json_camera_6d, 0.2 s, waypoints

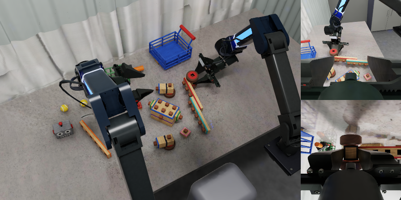R 185 -87 1276, -82 51 27, 36 81 -46, 31. L -14 -54 952, 84 -10 53, 40 77 -49, 65. Camera 1037, -1 -59 -81
{"right": {"position": [0.185, -0.087, 1.276], "rotation": [0.449, 0.281, 0.848, 0.356, 0.814, -0.458], "gripper": 0.031}, "left": {"position": [-0.014, -0.054, 0.952], "rotation": [0.355, -0.627, -0.694, 0.402, 0.772, -0.492], "gripper": 0.065}}

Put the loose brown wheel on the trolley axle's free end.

{"right": {"position": [0.184, -0.078, 1.278], "rotation": [0.428, 0.316, 0.847, 0.353, 0.804, -0.479], "gripper": 0.000}, "left": {"position": [-0.014, -0.054, 0.952], "rotation": [0.356, -0.627, -0.693, 0.402, 0.772, -0.492], "gripper": 0.066}}
